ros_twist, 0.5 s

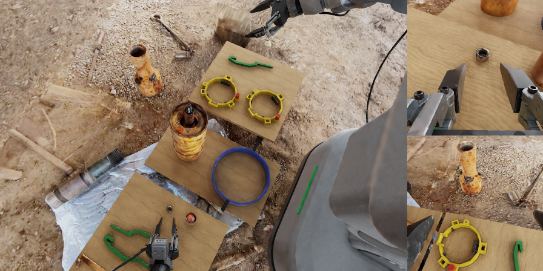R 415 -329 395, 77 22 -60, 27 -96 -1, 101. L 365 279 130, 40 -75 -53, -88 -48 0, 37. Camera 255 238 917, 18 -32 -93, -87 -49 0

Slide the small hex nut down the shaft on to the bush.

right_twist: {linear: {x: 0.000, y: 0.000, z: 0.000}, angular: {x: 0.00, y: 0.00, z: 0.00}}
right_gripper: {position: 0.101}
left_twist: {linear: {x: 0.002, y: -0.006, z: -0.005}, angular: {x: 0.00, y: -0.01, z: 0.00}}
left_gripper: {position: 0.037}
